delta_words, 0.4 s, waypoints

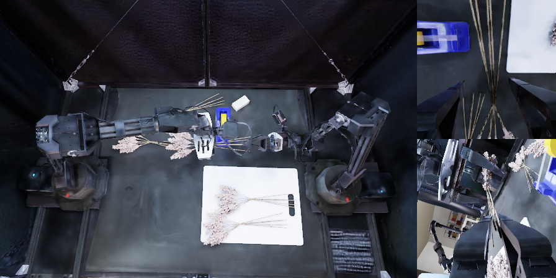R 127 848 296, -100 -3 -1, -4 91 41, 4. L -2 851 292, 25 97 1, 3 1 -100, 55. Camera 971, 0 94 34, 100 0 0

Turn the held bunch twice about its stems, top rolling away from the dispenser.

R near 1 tipaway 64 cw 2 tipleft 1 close 4 L right 0 open 1
